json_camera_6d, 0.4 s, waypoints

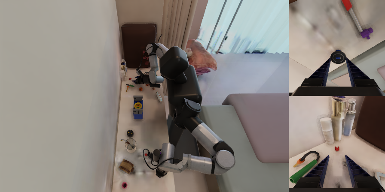R -101 -168 1494, -76 -14 63, 55 -66 51, 56. L 123 486 979, 0 61 80, 63 -62 47, 54. Camera 1118, 0 -61 -79
{"right": {"position": [-0.101, -0.168, 1.494], "rotation": [-0.351, -0.735, -0.580, 0.546, -0.664, 0.511], "gripper": 0.056}, "left": {"position": [0.123, 0.486, 0.979], "rotation": [-0.776, -0.501, 0.384, 0.631, -0.618, 0.469], "gripper": 0.054}}

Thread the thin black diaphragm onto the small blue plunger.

{"right": {"position": [-0.101, -0.168, 1.494], "rotation": [-0.351, -0.735, -0.581, 0.546, -0.664, 0.510], "gripper": 0.055}, "left": {"position": [0.122, 0.497, 0.993], "rotation": [-0.775, -0.502, 0.384, 0.632, -0.617, 0.469], "gripper": 0.013}}
